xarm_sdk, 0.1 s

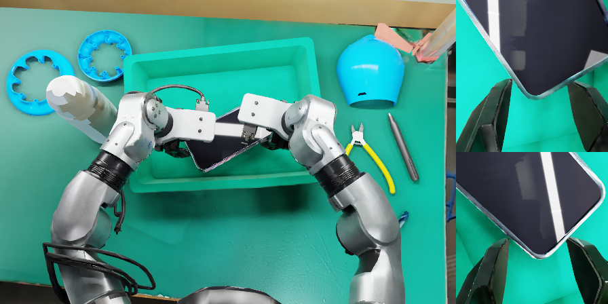R 360 -30 60, 9 37 -93, 97 -25 -1, 45. L 334 122 57, -5 -31 -95, -100 5 4, 46. Camera 156 2 865, 20 5 -98, 5 -100 -4
right.set_servo_cartesian([360.2, -29.7, 60.2, -179.6, -22.2, 75.2])
right.set_gripper_position(472)
left.set_servo_cartesian([334.2, 122.4, 57.3, 177.6, -18.4, -91.9])
left.set_gripper_position(473)

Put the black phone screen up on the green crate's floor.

right.set_servo_cartesian([363.9, -26.1, 56.4, -180.1, -22.6, 76.2])
right.set_gripper_position(462)
left.set_servo_cartesian([342.6, 116.1, 57.4, 179.4, -19.2, -93.0])
left.set_gripper_position(470)
